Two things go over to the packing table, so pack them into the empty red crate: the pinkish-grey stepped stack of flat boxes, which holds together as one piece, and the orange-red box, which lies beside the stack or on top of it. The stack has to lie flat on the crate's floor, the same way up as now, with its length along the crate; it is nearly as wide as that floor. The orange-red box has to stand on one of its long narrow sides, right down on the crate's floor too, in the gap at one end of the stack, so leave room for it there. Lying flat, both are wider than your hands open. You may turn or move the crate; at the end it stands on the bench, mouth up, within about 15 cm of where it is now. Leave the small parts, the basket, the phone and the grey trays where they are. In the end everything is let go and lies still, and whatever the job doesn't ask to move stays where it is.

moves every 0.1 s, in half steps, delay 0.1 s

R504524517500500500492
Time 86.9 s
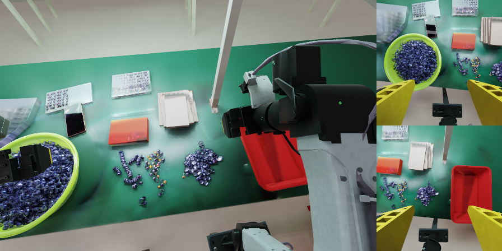C559 R534600313488587548597501524094 L405601279485587546596503526094

R509548533500502500492
R512566544
R510546529
R510546529498500501492
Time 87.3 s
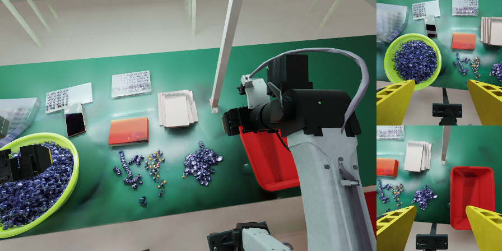C559 R535608319489587548597500523087 L405601279485587546596503526094

R512550538501500502492
R512564546
R506548528
R503546530497500503491
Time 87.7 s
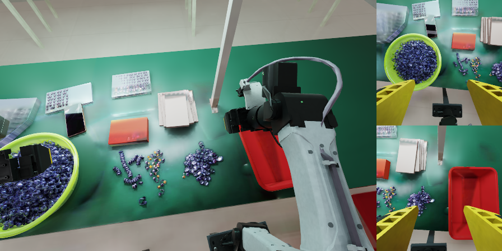C559 R538618325490587548598499521080 L405601279485587546596503526094

R504548538501500504491
R508566547
R504552528
R503548530497500503493
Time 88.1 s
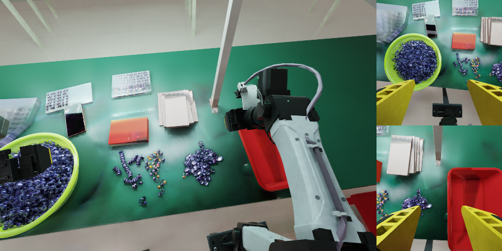C559 R539627331491588547598499520071 L405601279485587546596503526094

R505548540501500504493
R509562549
R512570548497500505500
R509562549
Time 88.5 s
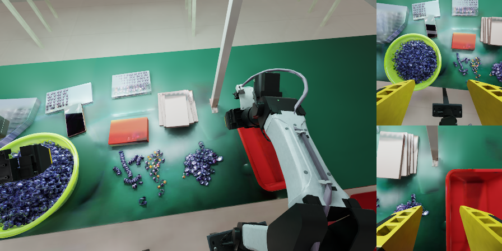C559 R541636338491588547598499519065 L405601279485587546596503526094

R508552545
R503536530
R502528527499498504495
R502520529501498504495
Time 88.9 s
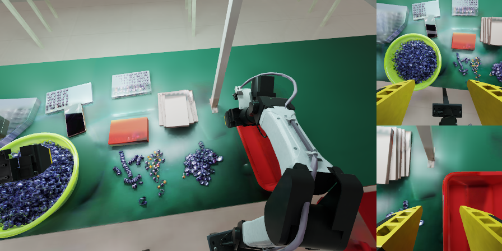C559 R543645345491588546598500519064 L405601279485587546596503526094

R503520531
R503510531
R501500531505500503500
R501494531507500504500
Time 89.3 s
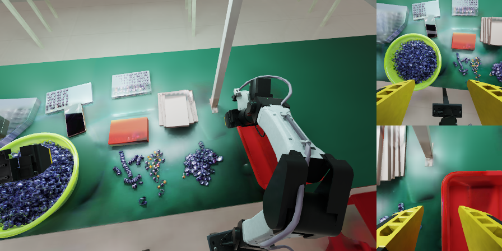C559 R544651347491589544598501519061 L405601279485587546596503526094

R503490533507500504500
R502488535507500504500
R504488536509500504500
R503486531509498504500
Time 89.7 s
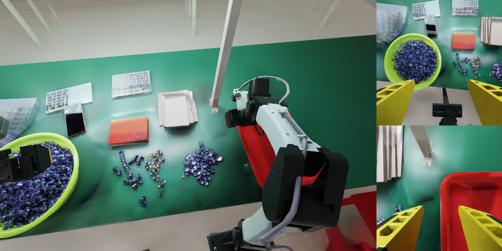C559 R544653349491590543598501519061 L405601279485587546596503526094

R500482527509498504500
R499478524509498504500
R499476524509498504500
R499478524509498504500
R499478524509498504500
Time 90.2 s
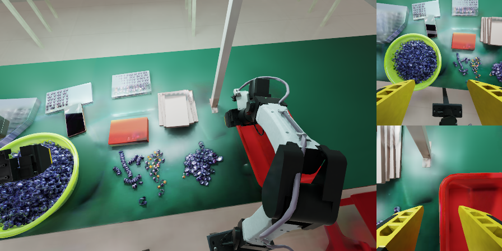C559 R545653350490589544598501519061 L405601279485587546596503526094

R498484518506500501500
R498492510
R499496504
hold
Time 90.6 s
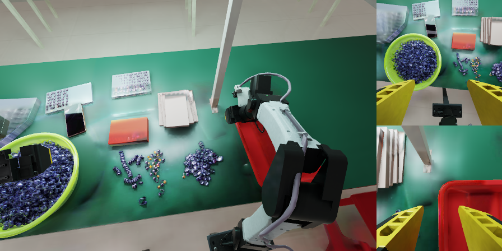C559 R545651352490588547598501519061 L405601279485587546596503526094

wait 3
R501526502
R505552503
R510570500
R514584485491500502500
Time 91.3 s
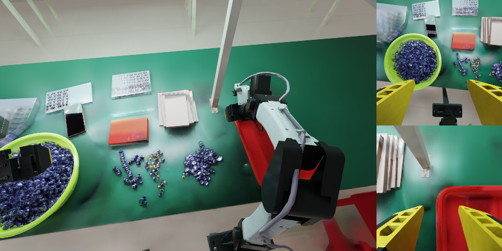C559 R545652356490586550598500519061 L405601279485587546596503526094

R526568485491502502500
R533548489491504502500
R542532497494510501500
R547522509496516501500
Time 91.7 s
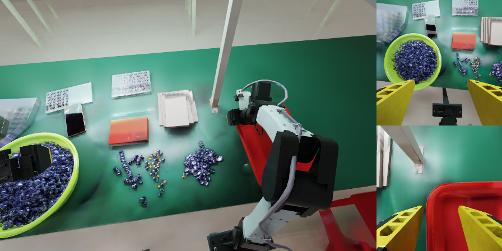C559 R550661356490587548599502517061 L405601279485587546596503526094

R557508521498522500500
R571502529500530498500
R584502526499538496500
R587504524497540493500
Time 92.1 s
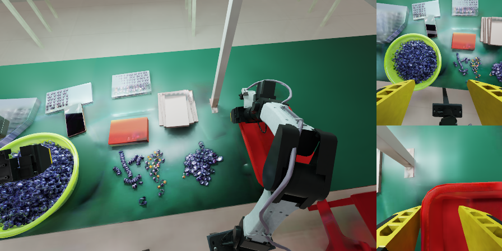C559 R555662360490587549599505510061 L405601279485587546596503526094

R588504520497542493500
R591506517496542493500
R589506512496542493500
R590508510496542493500
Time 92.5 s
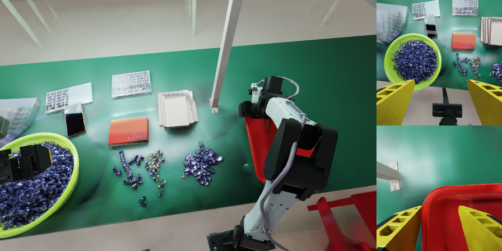C559 R565662366497587550600506496061 L405601279485587546596503526094

R587508506494540492500
R585508503494538492500
R584506501494538490500
R582506500496536491500
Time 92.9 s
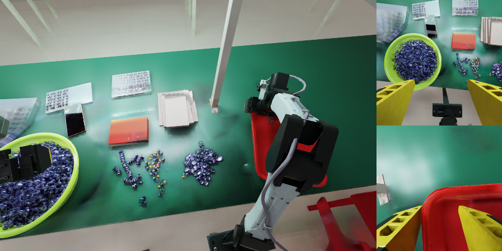C559 R574662370503587549598506482061 L405601279485587546596503526094

R560504497494530490500
R536498494494524492500
R520474494494518492500
R511448496496514491500
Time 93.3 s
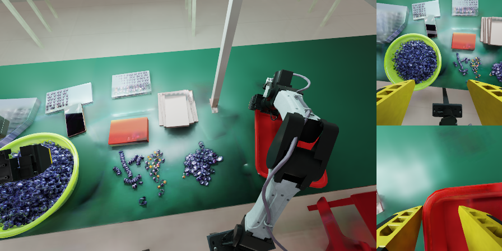C559 R579661371508588547596506473061 L405601279485587546596503526094

R506416501500512492500
R501394506502510492500
R500414508506508491500
R500444508508506492500
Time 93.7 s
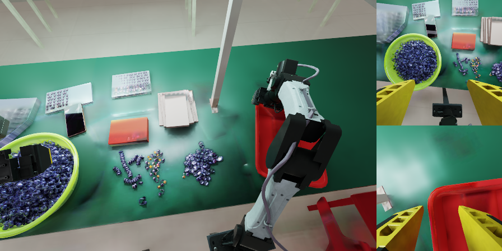C559 R580651371510589544595504470061 L405601279485587546596503526094

R501476496501506494500
R503478495501504494500
R503476497503504495500
R503478497503504495500
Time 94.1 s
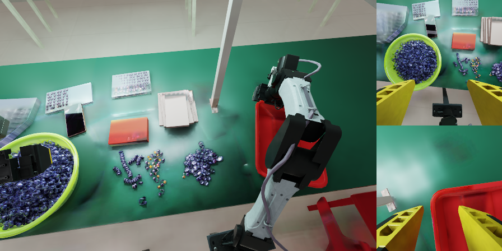C559 R580649372512589545595503469061 L405601279485587546596503526094

R500478498503504497500
R500478498
R499480498
R500482500
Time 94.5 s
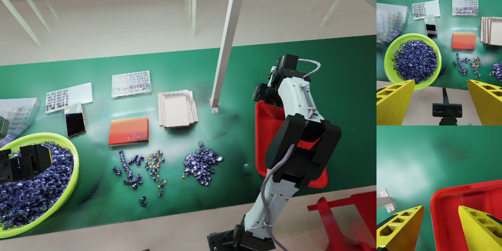C559 R580648372514589544595502467061 L405601279485587546596503526094

R500490500
hold
hold
hold
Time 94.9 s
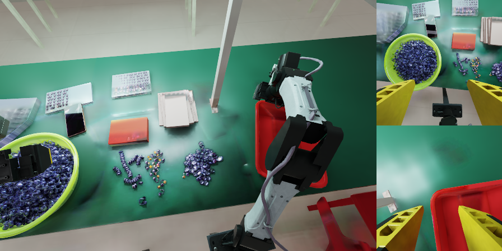C559 R580646372514588546594502467061 L405601279485588546596503526094

R477500493502488490500
R455496483505474479500
R435496471505464470500
R430500465501460467500
R437508463498460465500
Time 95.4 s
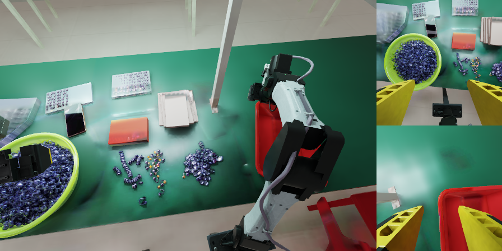C559 R571642370517583554597494478061 L405601279485588546596503526094

R442516460496460464500
R442518460496460462500
R441516462498460463500
R441514462499460461500
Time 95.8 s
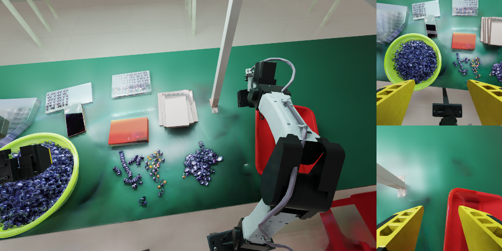C559 R558640366519577561598478498061 L405601279485588546596503526094

R441514462499460461500
R443516462497460460500
R443516462497460460500
R443518464499460459500
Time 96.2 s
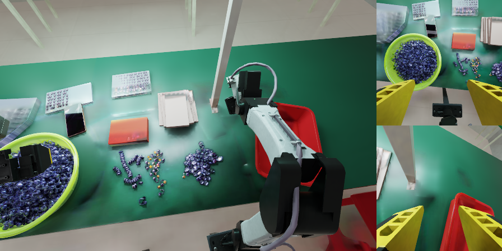C559 R545638361518570569591461516061 L405601279485588546596503526094

R441520464499460459500
R439526463497460458500
R439528463497462458500
R436534465499462459500
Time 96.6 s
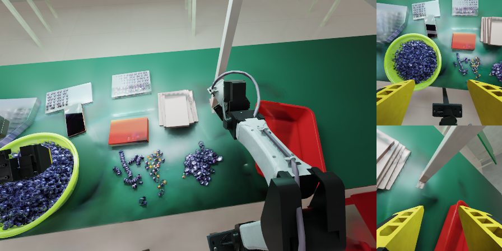C559 R532637356514563576577444532061 L405601279485588546596503526094

R434536464499462459500
R432542464498462456500
R432546466498462456500
R459542474497474467500
